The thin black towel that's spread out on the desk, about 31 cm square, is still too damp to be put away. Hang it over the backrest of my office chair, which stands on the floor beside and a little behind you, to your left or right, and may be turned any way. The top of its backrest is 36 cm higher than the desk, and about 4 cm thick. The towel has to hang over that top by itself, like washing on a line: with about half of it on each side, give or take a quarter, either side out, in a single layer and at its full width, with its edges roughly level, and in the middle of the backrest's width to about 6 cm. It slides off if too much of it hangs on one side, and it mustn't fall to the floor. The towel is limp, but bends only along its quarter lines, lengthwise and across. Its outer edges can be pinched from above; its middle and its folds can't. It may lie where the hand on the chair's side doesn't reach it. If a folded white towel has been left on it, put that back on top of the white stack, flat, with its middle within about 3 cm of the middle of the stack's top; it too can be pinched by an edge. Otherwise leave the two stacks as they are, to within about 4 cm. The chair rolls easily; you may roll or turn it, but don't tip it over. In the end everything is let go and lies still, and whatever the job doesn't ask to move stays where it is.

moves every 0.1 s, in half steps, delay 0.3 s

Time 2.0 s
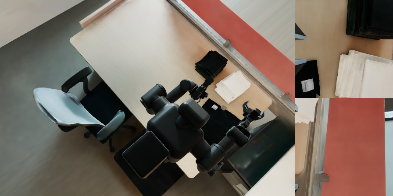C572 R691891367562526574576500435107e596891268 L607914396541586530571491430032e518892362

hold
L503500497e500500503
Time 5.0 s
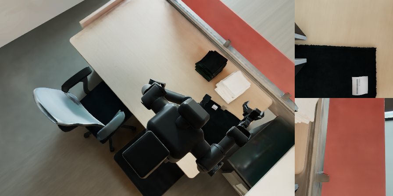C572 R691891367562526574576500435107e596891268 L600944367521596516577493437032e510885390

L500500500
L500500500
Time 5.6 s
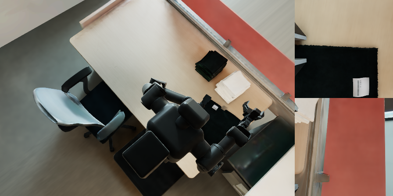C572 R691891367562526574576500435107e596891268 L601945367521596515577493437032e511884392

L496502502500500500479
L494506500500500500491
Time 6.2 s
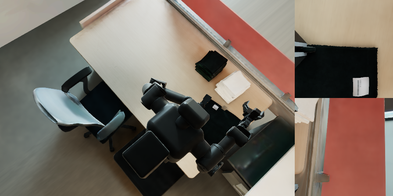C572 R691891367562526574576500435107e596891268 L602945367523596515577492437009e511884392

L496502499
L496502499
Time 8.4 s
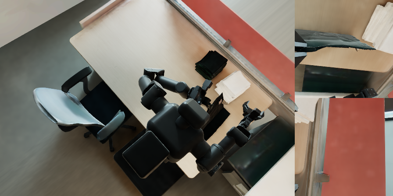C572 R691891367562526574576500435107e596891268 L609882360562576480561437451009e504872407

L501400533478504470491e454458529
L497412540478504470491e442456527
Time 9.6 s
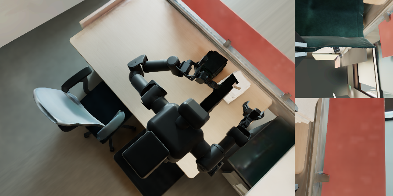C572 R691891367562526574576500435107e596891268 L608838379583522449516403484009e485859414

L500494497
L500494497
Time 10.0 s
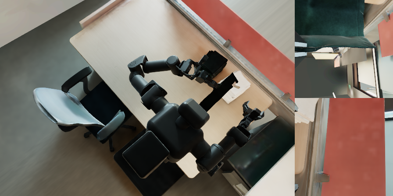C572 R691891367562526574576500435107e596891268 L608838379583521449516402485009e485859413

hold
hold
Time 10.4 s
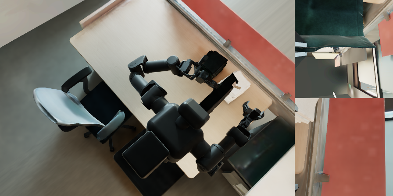C572 R691891367562526574576500435107e596891268 L608838378583521449515402485009e485860413

hold
hold
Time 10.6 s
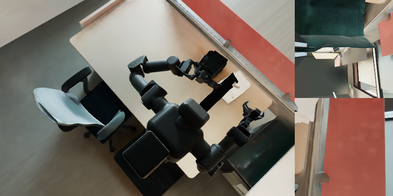C572 R691891367562526574576500435107e596891268 L608837378583521449515402485009e485860413

hold
hold
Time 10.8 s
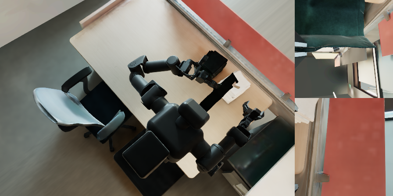C572 R691891367562526574576500435107e596891268 L608837378583521449515402485009e485860413

hold
hold
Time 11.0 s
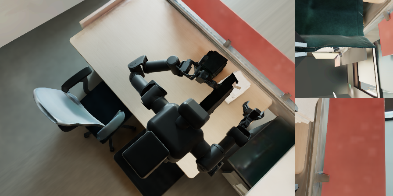C572 R691891367562526574576500435107e596891268 L608837378583521449515402485009e485860413

hold
hold
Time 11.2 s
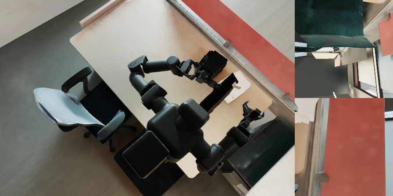C572 R691891367562526574576500435107e596891268 L608837378583521449515402485009e485860413

hold
hold
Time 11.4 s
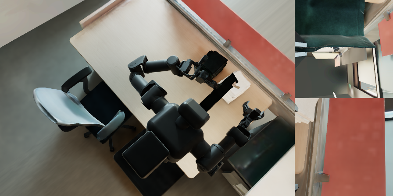C572 R691891367562526574576500435107e596891268 L608837378583521449515402485009e485860413

hold
hold
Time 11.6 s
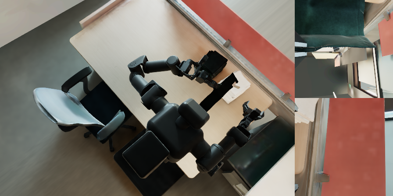C572 R691891367562526574576500435107e596891268 L608837378583521449515402485009e485860413

hold
hold
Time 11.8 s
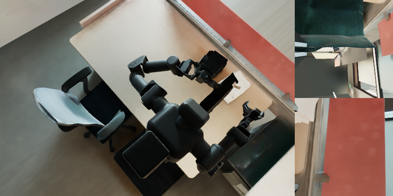C572 R691891367562526574576500435107e596891268 L608837378583521449515402485009e485860413

hold
hold
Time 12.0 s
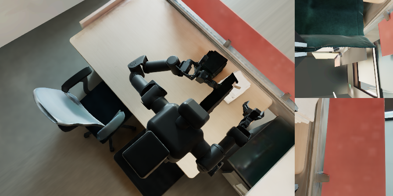C572 R691891367562526574576500435107e596891268 L608837378583521449515402485009e485860413

hold
hold
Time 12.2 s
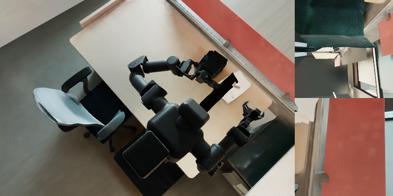C572 R691891367562526574576500435107e596891268 L608837378583521449515402485009e485860413

hold
hold
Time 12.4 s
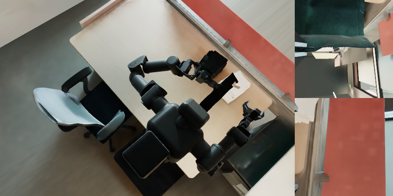C572 R691891367562526574576500435107e596891268 L608837378583521449515402485009e485860413

hold
hold
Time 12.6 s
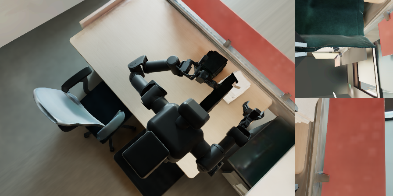C572 R691891367562526574576500435107e596891268 L608837378583521449515402485009e485860413

hold
hold
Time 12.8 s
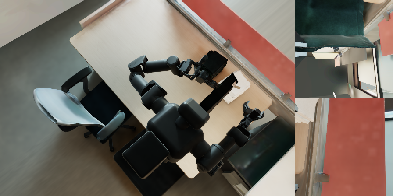C572 R691891367562526574576500435107e596891268 L608837378583521449515402485009e485860413

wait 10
L498496509500496500491
L494494516498494499491
L486488538500486497491
L479480558498480496491
L480482554497482497491
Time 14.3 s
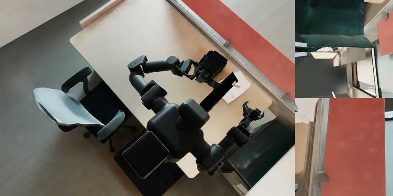C572 R691891367562526574576500435107e596891268 L607836381586520452514402486009e483859413

L480484554497482497491e476510479
L479480558498480496491e478520473
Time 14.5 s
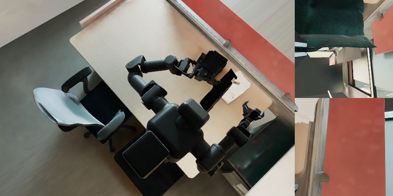C572 R691891367562526574576500435107e596891268 L606834386588518457513402487009e480858412

L478476565497478495491
L485486542497486497491
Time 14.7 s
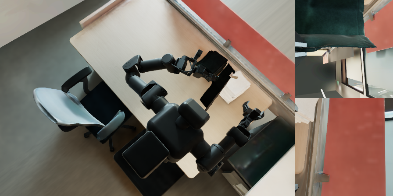C572 R691891367562526574576500435107e596891268 L604832391591517462513402488009e477858410

L485486542497486497491
L478480555497480497491
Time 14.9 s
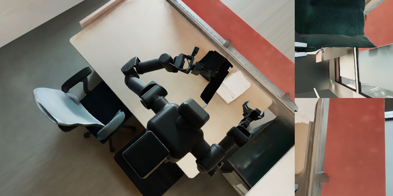C572 R691891367562526574576500435107e596891268 L602829398594515470512401490009e475859408

L476476564497478495491e499530473
L484484539498486496491e507528480
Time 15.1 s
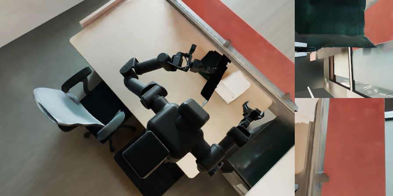C572 R691891367562526574576500435107e596891268 L600828402596513474512401492009e473860406

L482484542497486497491
L473478556497480497491
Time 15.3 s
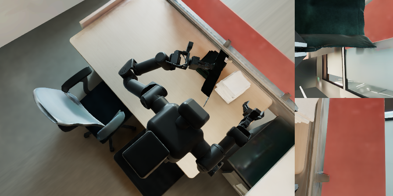C572 R691891367562526574576500435107e596891268 L598825408598512482511401493009e473862404

L468476562498476496491
L479486537500486497491e509522484
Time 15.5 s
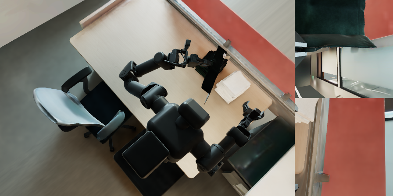C572 R691891367562526574576500435107e596891268 L596824412598511486510401494009e473865402

L477486538498486499491e513524485
L470476553498480496491
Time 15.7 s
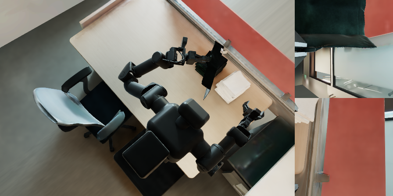C572 R691891367562526574576500435107e596891268 L593821419599509495509400496009e473866401

L463472561500476494491
L474484536500486497491
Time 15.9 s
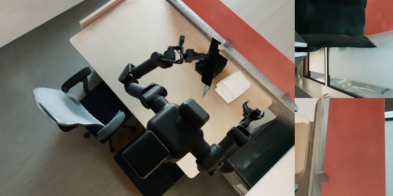C572 R691891367562526574576500435107e596891268 L591820422600509499509400497009e474868399

L473486535500486500491
L464482545498480499491e515518492
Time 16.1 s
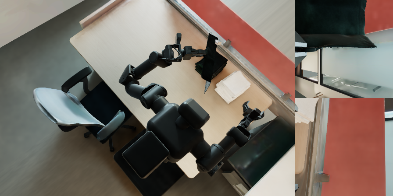C572 R691891367562526574576500435107e596891268 L587817429599506508507400498009e474869398

L457476553500478497491e519520490
L473480535500486497491
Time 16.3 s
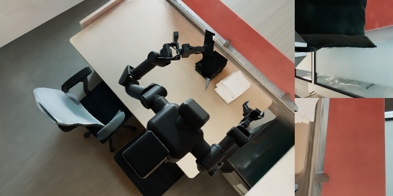C572 R691891367562526574576500435107e596891268 L585815432599506512507400498009e474870397

L469482536501486498491
L458480546500480500491
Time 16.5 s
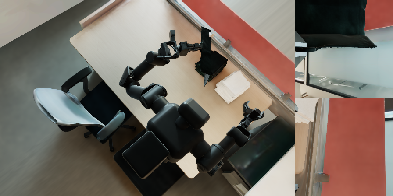C572 R691891367562526574576500435107e596891268 L580813438598506521506400499009e476872396

L451476553498476499491e511508499
L469484529500486497491e514510499
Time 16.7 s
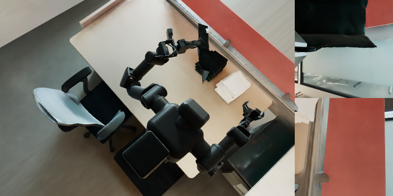C572 R691891367562526574576500435107e596891268 L578812440597505524506400499009e476872396

L467482529500488497491
L455480540500482500491
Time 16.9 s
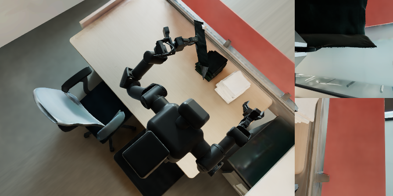C572 R691891367562526574576500435107e596891268 L573810446594506533506400500009e476872396

L445476548500476500491
L464484530500486500491
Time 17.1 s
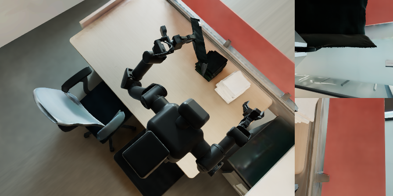C572 R691891367562526574576500435107e596891268 L570808448593505536505400501009e477873396

L465482525503486500491e507502504
L450482536500480500491e507502504
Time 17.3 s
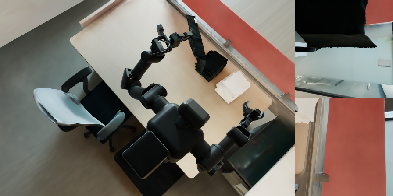C572 R691891367562526574576500435107e596891268 L564806454589505545505400502009e477872396

L441476541500478497491
L461484527501486498491
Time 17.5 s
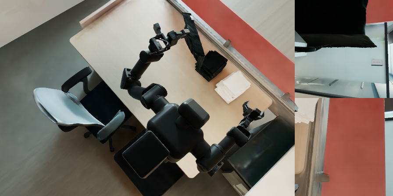C572 R691891367562526574576500435107e596891268 L561804456587505549505400501009e477872396

L461486524500486500491
L447484531500480500491
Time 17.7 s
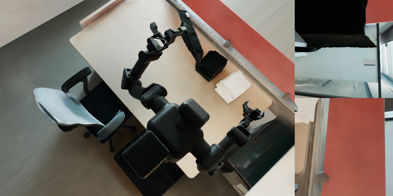C572 R691891367562526574576500435107e596891268 L555802460583504555504400501009e477872397

L437478536500476500491
L460486521500486500491
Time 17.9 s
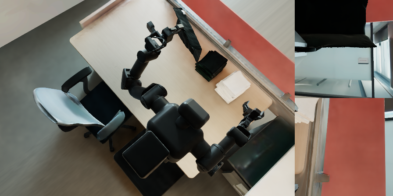C572 R691891367562526574576500435107e596891268 L552801462581504559504400502009e477872397

L457486519501486498491
L442484527500480500491
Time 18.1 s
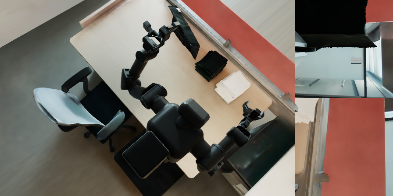C572 R691891367562526574576500435107e596891268 L545799466575504566504400502009e476871397

L434482530500476500491
L457488519500484500491
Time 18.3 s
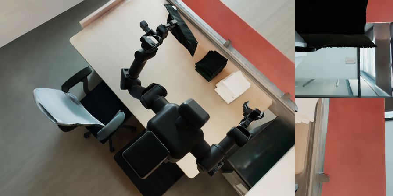C572 R691891367562526574576500435107e596891268 L541797468572503569503400502009e476871397

L457490516500486500491
L442488521499480502491
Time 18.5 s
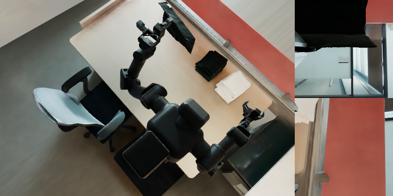C572 R691891367562526574576500435107e596891268 L534795471566503575503400502009e475870398

L431484525499476502491
L456490515500486500491
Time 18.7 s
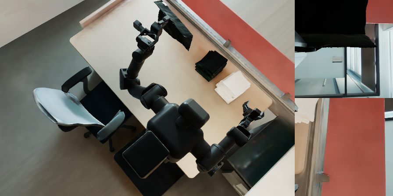C572 R691891367562526574576500435107e596891268 L529794473560503580502400502009e474869398

L455490512500486500491
L439490516500480500491
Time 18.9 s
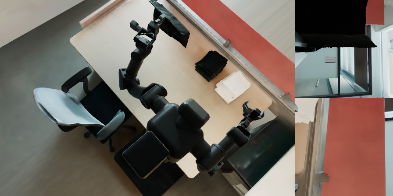C572 R691891367562526574576500435107e596891268 L523792475554503584502400502009e473868398

L429486518500478500491
L455492512499486502491e476486495
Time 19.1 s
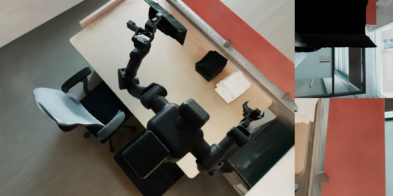C572 R691891367562526574576500435107e596891268 L519792476551503586502400503009e473868398

L455490509500486500491e472486492
L440490509499480502491
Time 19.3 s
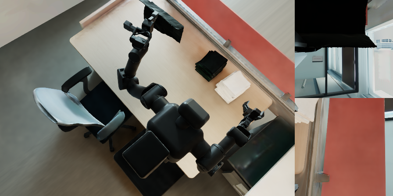C572 R691891367562526574576500435107e596891268 L512790478544503590502400503009e472867398

L428488509499476502491
L455492506500486500491
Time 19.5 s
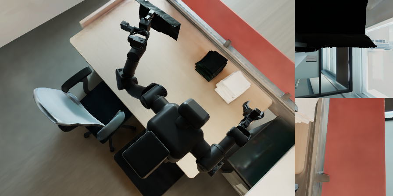C572 R691891367562526574576500435107e596891268 L508789478540503592501400503009e470866398

L454492505500486500491
L436490503499478502491e477486490
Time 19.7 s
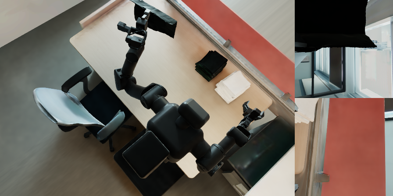C572 R691891367562526574576500435107e596891268 L499788479531503595501400503009e468865397

L428488504500476500491e471482488
L456492502500486503491
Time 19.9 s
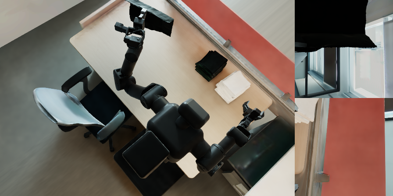C572 R691891367562526574576500435107e596891268 L496787480527503596501400503009e467864397

L453494499499486502491
L436490498499480502491
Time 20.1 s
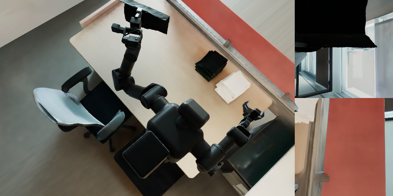C572 R691891367562526574576500435107e596891268 L488786480518503598501400503009e465863396

L428488498500476500491
L454494498500484500491
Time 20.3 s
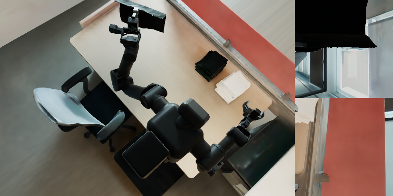C572 R691891367562526574576500435107e596891268 L484785480514503599501400503009e463862396

L456496496500486500491e476486485
L438492492500480500491e470484482
